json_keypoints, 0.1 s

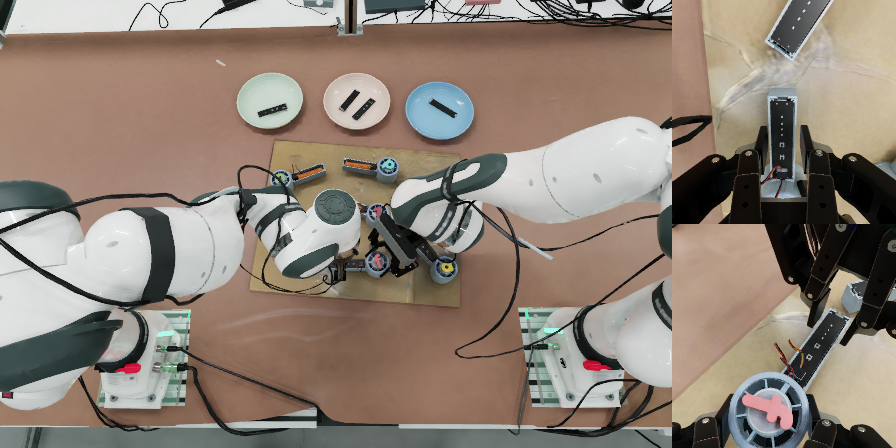R 177 -52 41, -33 52 -78, 83 55 1, 60. L 182 38 62, -1 0 -100, 100 -2 -1, 31. Camera -68 26 1037, 34 2 -94, -1 -100 -3
{"right": {"points": [217.3, -114.3, 135.0, 143.9, -73.5, 40.5, 210.5, -29.5, 41.5]}, "left": {"points": [182.8, 38.7, 182.1, 207.6, 37.8, 62.0, 156.3, 38.5, 62.3]}}

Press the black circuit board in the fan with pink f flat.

{"right": {"points": [217.7, -115.9, 127.7, 160.7, -65.1, 33.0, 193.7, -43.3, 33.1]}, "left": {"points": [168.4, 40.0, 182.9, 193.4, 40.3, 62.7, 142.0, 41.3, 63.0]}}
